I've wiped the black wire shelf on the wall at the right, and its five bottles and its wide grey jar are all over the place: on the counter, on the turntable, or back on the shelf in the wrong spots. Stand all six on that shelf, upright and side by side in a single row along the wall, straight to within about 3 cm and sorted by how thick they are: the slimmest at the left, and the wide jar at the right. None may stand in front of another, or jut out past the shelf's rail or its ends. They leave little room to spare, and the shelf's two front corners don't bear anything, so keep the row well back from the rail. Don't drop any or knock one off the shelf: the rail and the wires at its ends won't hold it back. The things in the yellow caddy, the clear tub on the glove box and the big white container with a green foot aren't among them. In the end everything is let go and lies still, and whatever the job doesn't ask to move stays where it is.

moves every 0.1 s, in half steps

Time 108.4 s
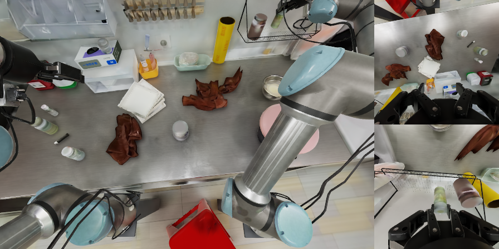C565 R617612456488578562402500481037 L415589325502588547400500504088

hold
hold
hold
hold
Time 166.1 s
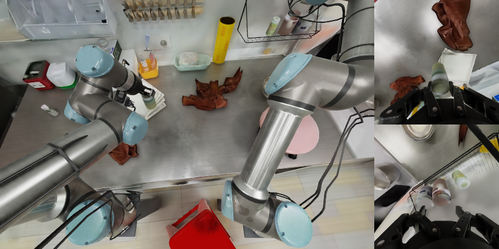C565 R640609460528584547413502549087 L459641351516591538408500540050

L723514369500570500490
L672512391500554500490
L657512386500554498490
L639512387500550498490
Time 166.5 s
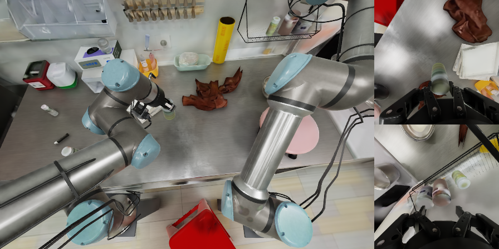C565 R640609460528584547413502549087 L482643337525591533421500562050

L625510389500546498490
L606510399500540500490
L580508421500532500490
L552506447500520500490
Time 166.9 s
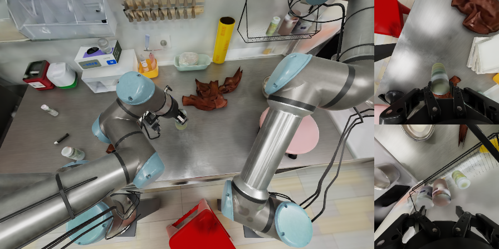C565 R640609460528584547413502549087 L495644325531591528433500574050

L529504469500512500490
L515502483500506500490
L507502493
L503502495
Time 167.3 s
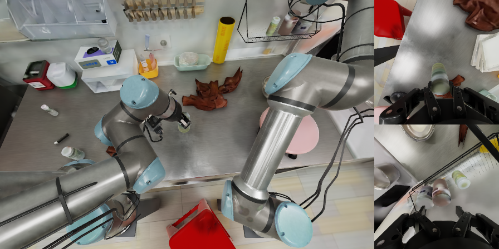C565 R640609460528584547413502549087 L498644322532591527436500577050

hold
hold
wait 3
L498510502
L498522502
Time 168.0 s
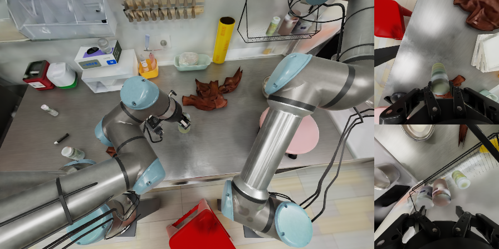C565 R640609460528584547413502549087 L498644322532591526436500577050

L498534502
L498538500
L498542500
L498544500
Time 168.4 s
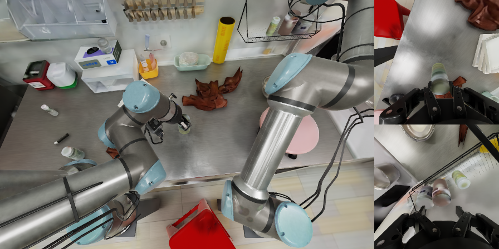C565 R640609460528584547413502549087 L498648322532591527436500577050

L498546500
L498548500
L498548500
L500550500
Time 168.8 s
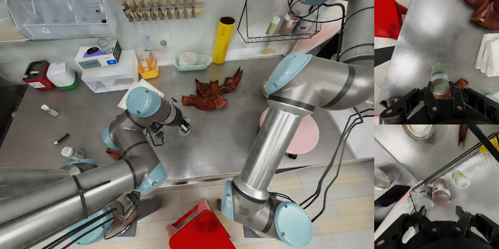C565 R640609460528584547413502549087 L498654322532591527436500577050

L500550500
L500550500
L498550500
L498552500
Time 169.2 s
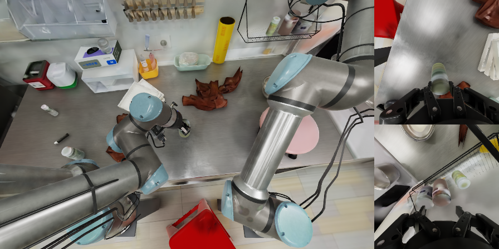C565 R640609460528584547413502549087 L498660322532591527436500577050

L498552500
L498542500
L500534500
L500528500
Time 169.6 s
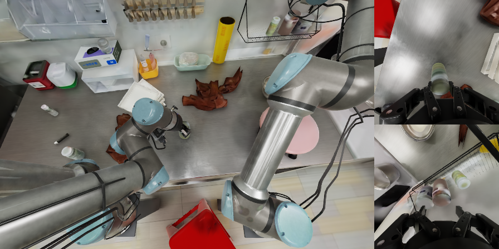C565 R640609460528584547413502549087 L498665322532591527436500577050

L500524500
L500522500
L500518500
L500516500
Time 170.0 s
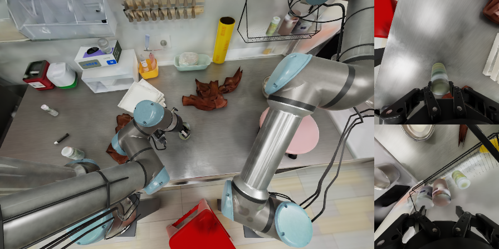C565 R640609460528584547413502549087 L498667322532591527436500577050

L498512500
L498510500
L498506500500500502520
L500504500500500502520
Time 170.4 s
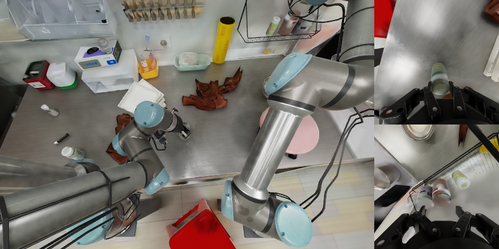C565 R640609460528584547413502549087 L498668322532591527436500577050

L500504500500500502520
L500504500500500502520
L498504500500500500520
L498502500500500500505
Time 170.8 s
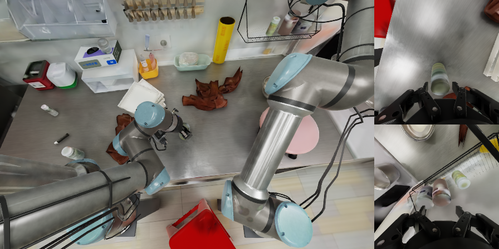C565 R640609460528584547413502549087 L498669322532591527436499577070

hold
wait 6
L500488500
L500476500
L500464500
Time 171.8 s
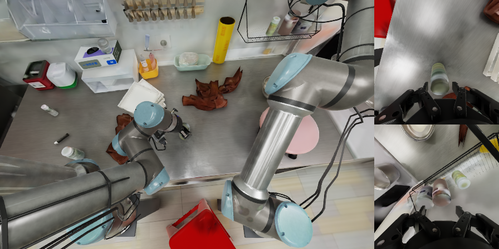C565 R640609460528584547413502549087 L498668322532591527436500577070

L502460500
L500456498
L497454496
L495460497
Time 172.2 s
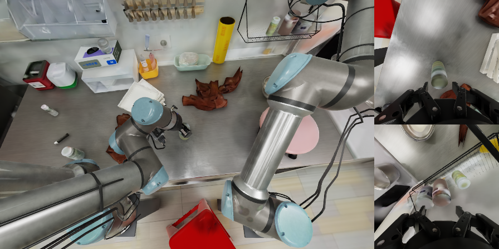C565 R640609460528584547413502549087 L497663322532591527436500577070

L493466493
L490472491
L490476490500500500482
L488478490500500500482
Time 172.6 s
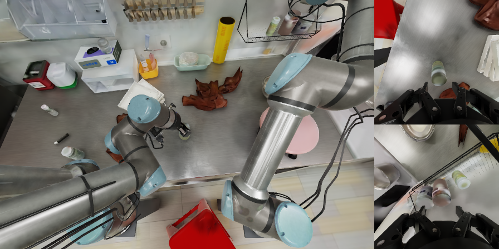C565 R640609460528584547413502549087 L496659321532591527436500577070

L490484491500500500482
L493490493
L495496495498500502490
L497498496
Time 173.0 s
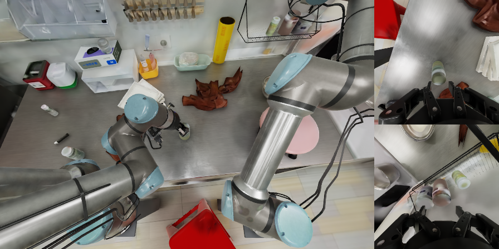C565 R640609460528584547413502549087 L495658320532591527436500577052

hold
hold
hold
hold
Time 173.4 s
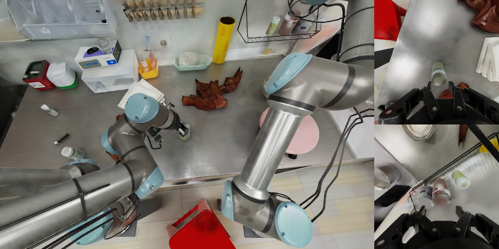C565 R640609460528584547413502549087 L495657320531591526436500577052

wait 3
L495500507502498500500
L484498525502492498500
L463494555502482498500
L432490591502470498500
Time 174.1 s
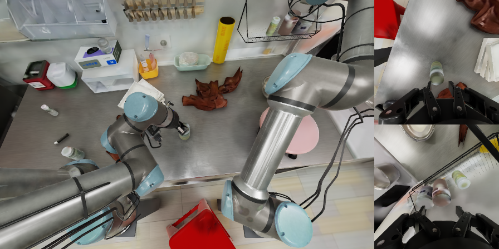C565 R640609460528584547413502549087 L494657322531591528434499575052

L398484625502456498500
L358480654502444498500
L315476678504434497500
L344482642504446497500
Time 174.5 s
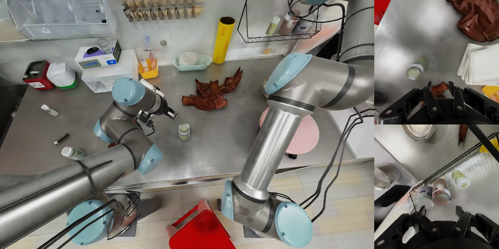C565 R640609460528584547413502549087 L479655340525591534420500560052

L308482648504440497500
L266480652504432497500
L306484620504444499500
L256484625504436499500
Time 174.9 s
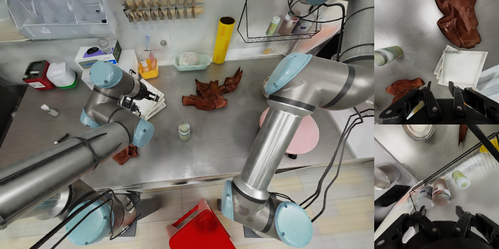C565 R640609460528584547413502549087 L455652357516590541407500537052

L314488587504452499500
L258488590504442499500
L202486583504430499500
L247490563504442499500
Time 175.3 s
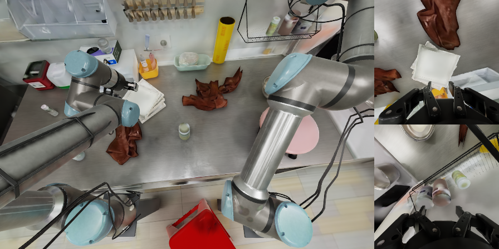C565 R640609460528584547413502549087 L426651368506589545401499514052

L196490552504432499500
L272494531504450499500
L223492515504442499500
L290494503504456499500
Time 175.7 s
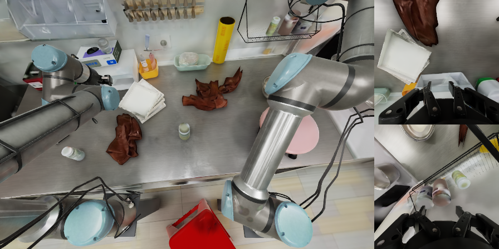C565 R640609460528584547413502549087 L395650373495588546401500489052

L236494486504446499500
L298496484502460500500
L248498464502450502500
L218498441504444501500
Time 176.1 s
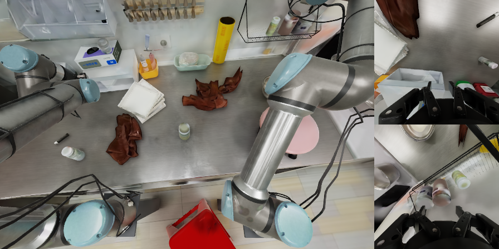C565 R640609460528584547413502549087 L367649372486588546405500470052

L267500444502454502500
L252500425502450502500
L258500412502450502500
L266502402502452502500
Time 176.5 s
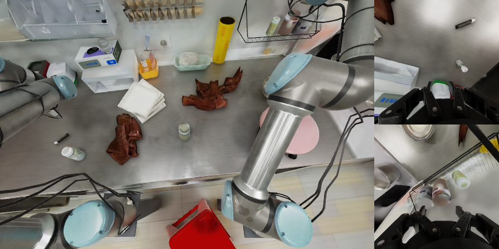C565 R640609460528584547413502549087 L337649363476587542413500451052

L293502404502456502500
L341502422502466502500
L395502445502478500500
L440502468502488500500
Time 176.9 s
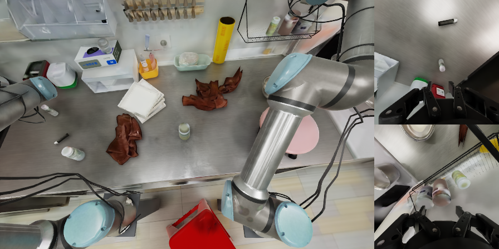C565 R640609460528584547413502549087 L316649354469587539422500438052

L469502483502494500500
L485502492
L491502495
L496500499
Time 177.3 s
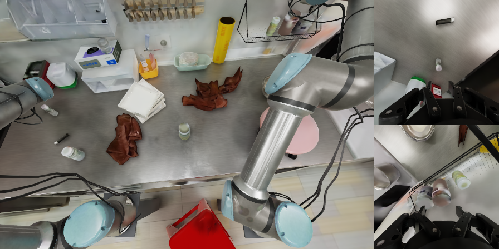C565 R640609460528584547413502549087 L313649352468587539423500437052

hold
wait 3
L498512502
L497524505
L495534507
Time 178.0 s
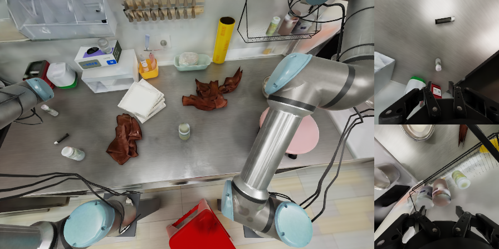C565 R640609460528584547413502549087 L313650353468586539423500437052

L493542509
L493548509
L493542507
L495542505
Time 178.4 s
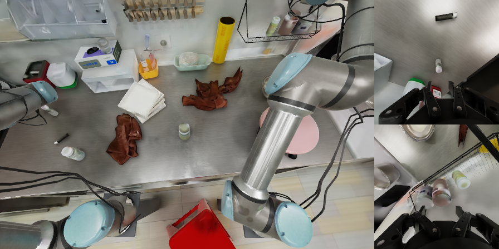C565 R640609460528584547413502549087 L312655354468586539423500437052

L496544503
L498546502
L498550502
L498550500
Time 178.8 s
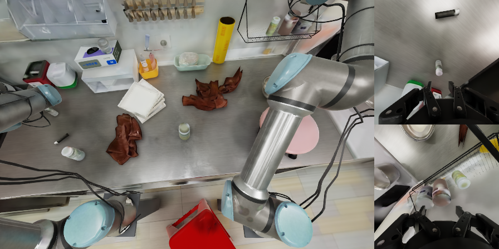C565 R640609460528584547413502549087 L311660354468586539423500437052

L498552500
L500552500
L500550500
L500550500
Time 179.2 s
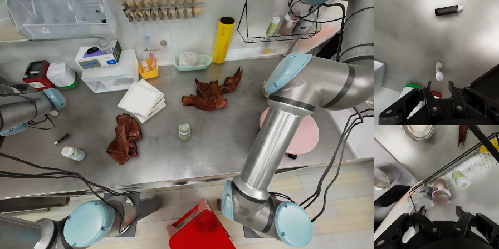C565 R640609460528584547413502549087 L311666355468586539423500437052

L500550500
L500544500
L502536498498500500494
L502530498498500500494
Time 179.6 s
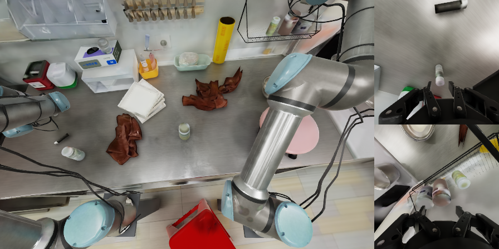C565 R640609460528584547413502549087 L311671355468586539423500437052

L502524498498500500489
L502518498498500500489
L502514500500500500487
L502510500500500500490
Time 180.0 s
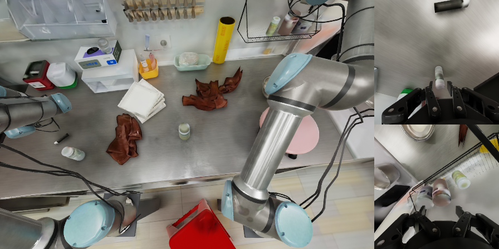C565 R640609460528584547413502549087 L311673355468586539423500436042

L502506500500500500460
L502504500500500500460
L502504498500500500461
L502502498500500500464
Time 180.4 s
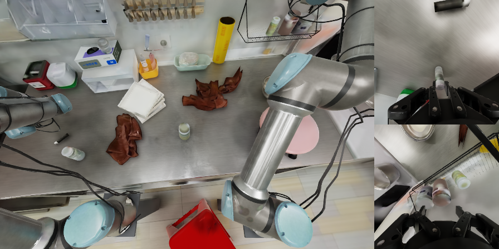C565 R640609460528584547413502549087 L311674355468586539423500436026

L502502500500500500473
L502502500500500498475
L502502500498500498475
L502502500498500498475
hold
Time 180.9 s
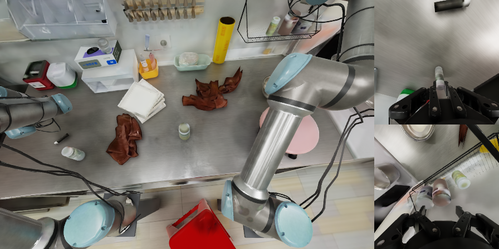C565 R640609460528584547413502549087 L311674355468586539423500436025

hold
hold
hold
L502488498
L502476498
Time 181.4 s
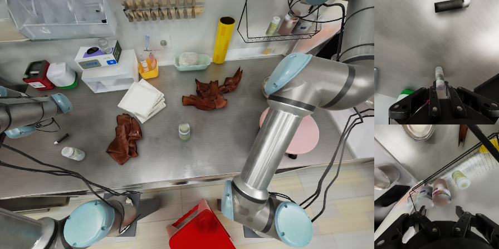C565 R640609460528584547413502549087 L311674355468587538423500436025

L502476498
L498466500
L496456503
L496452503
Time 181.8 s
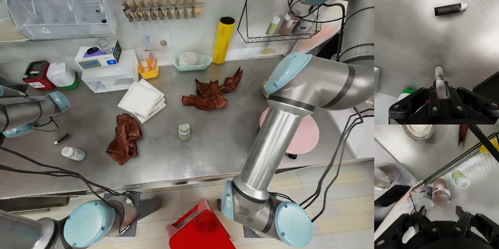C565 R640609460528584547413502549087 L311671354469587538423500437025

L496446503
L496444503
L498442502
L498450502
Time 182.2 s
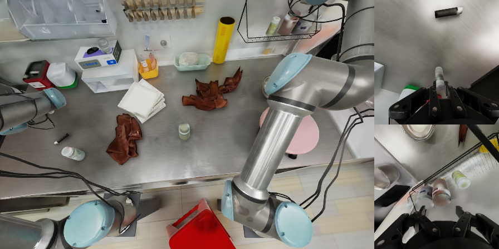C565 R640609460528584547413502549087 L311665354469587538423500437025

L498462502
L498474502
L496482503
L496486503
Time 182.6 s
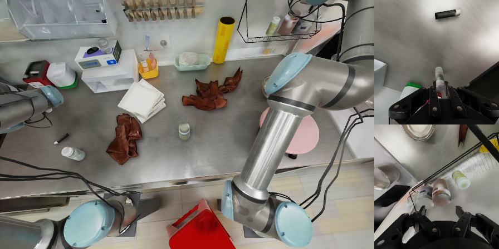C565 R640609460528584547413502549087 L311662354469587538423500437025

L496490503
L498494500
hold
hold
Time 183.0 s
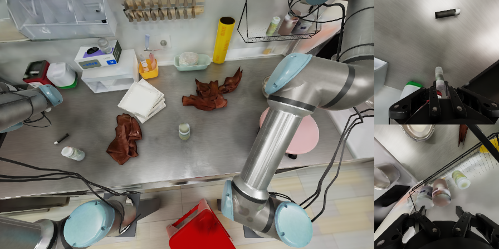C565 R640609460528584547413502549087 L311661355469587538423500437025

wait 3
L511500506500502500490
L548492522500510500490
L603482547500522500490
L675468572500536500490
